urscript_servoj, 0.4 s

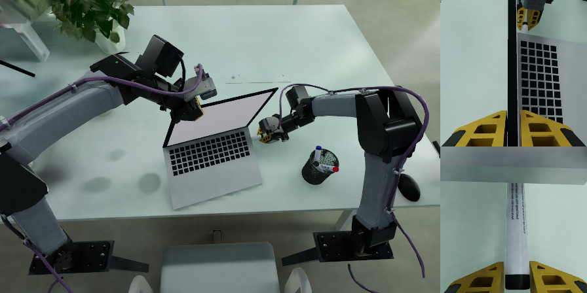R joints 13 126 77 -29 -49 -94, 379 -180 15, -4 76 -64, 93 27 26, 14. L joints -42 110 106 -50 17 29, 335 33 226, 22 -59 -77, -96 -26 -7, 5. Camera -71 -2 720, 50 -3 -86, -4 -100 1
servoj([0.2341, 2.1945, 1.3430, -0.5061, -0.8502, -1.6392]) # right
rq_move(215) # right
servoj([-0.7319, 1.9189, 1.8436, -0.8678, 0.2986, 0.5006]) # left
rq_move(241) # left

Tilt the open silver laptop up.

servoj([0.2995, 2.1775, 1.2739, -0.3334, -0.8428, -1.4984]) # right
rq_move(255) # right
servoj([-0.7263, 1.9165, 1.8382, -0.8505, 0.3140, 0.4985]) # left
rq_move(255) # left
